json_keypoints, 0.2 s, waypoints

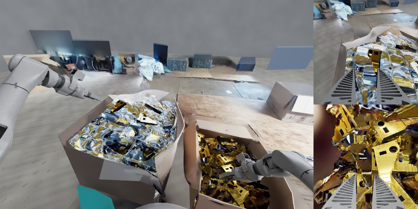R 490 -408 277, 34 26 -90, -6 -95 -30, 46. L 736 395 707, 67 -28 -69, -38 -92 0, 60. Base. Camera 36 27 1073, 86 -1 -50, 0 -100 1
{"right": {"points": [449.2, -439.4, 385.4, 491.7, -376.8, 286.6, 487.8, -439.7, 267.1]}, "left": {"points": [655.7, 428.2, 789.6, 720.6, 357.9, 706.8, 751.4, 431.9, 706.9]}, "base": [0.0, 0.0, 0.000]}

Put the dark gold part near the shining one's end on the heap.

{"right": {"points": [449.0, -439.4, 385.5, 490.3, -397.3, 280.3, 488.9, -419.1, 273.5]}, "left": {"points": [655.7, 428.2, 789.6, 720.3, 357.4, 706.8, 751.7, 432.5, 706.9]}}
